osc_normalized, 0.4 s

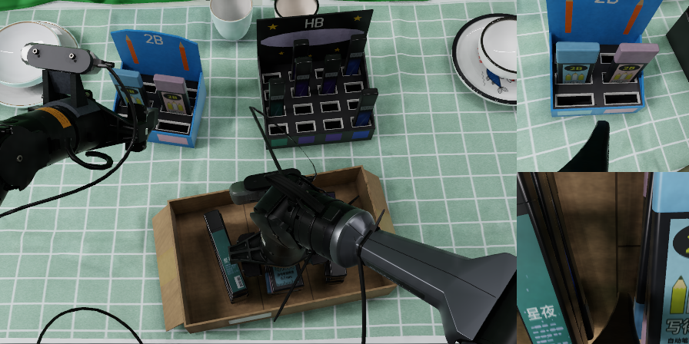R 212 -24 53, -1 0 -100, 20 -98 0, 63. L 354 184 223, 61 -29 -74, -25 -95 17, 81. Camera 4 -2 851, 39 2 -92, 1 -100 -1

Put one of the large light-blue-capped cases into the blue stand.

[0.000, 0.000, 0.000, 0.000, 0.000, 0.000, -0.19, 0.000, 0.000, 0.000, 0.000, 0.000, 0.000, -0.63]
